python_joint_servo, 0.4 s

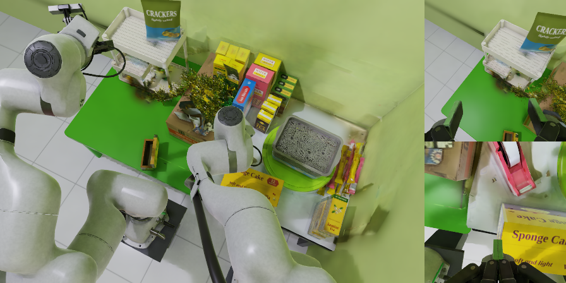R joints 11 -27 34 -150 17 127 19, 281 29 215, 1 -1 -100, 25 -97 1, 0. L joints 10 -62 19 -144 29 127 -16, 317 509 543, 58 40 -71, 57 -82 1, 91. Camera -68 -78 1239, 35 17 -92, 43 -90 0
right.servo_j([0.196, -0.466, 0.591, -2.624, 0.304, 2.209, 0.336])
right.gripper.move(0.000)
left.servo_j([0.174, -1.077, 0.326, -2.512, 0.506, 2.223, -0.278])
left.gripper.move(0.091)

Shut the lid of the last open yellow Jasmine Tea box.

right.servo_j([0.174, -0.273, 0.729, -2.499, 0.236, 2.282, 0.502])
